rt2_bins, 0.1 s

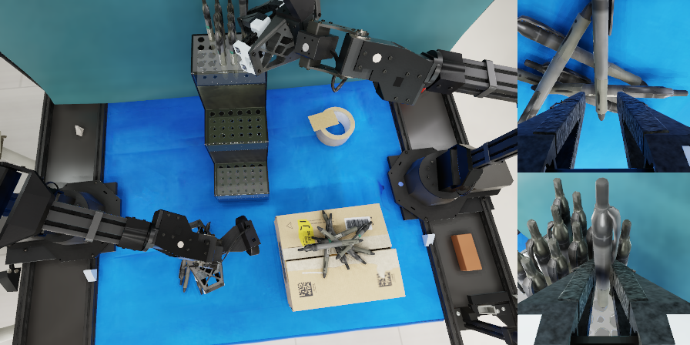R 232 -2 405, 71 62 -34, 66 -75 0, 8. L -134 157 59, -6 21 -98, -96 -29 -1, 22. Camera -146 18 779, 29 -3 -96, -11 -99 0

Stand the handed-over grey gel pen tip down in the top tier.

0 128 128 126 128 128 128 255 128 129 127 127 128 128 151
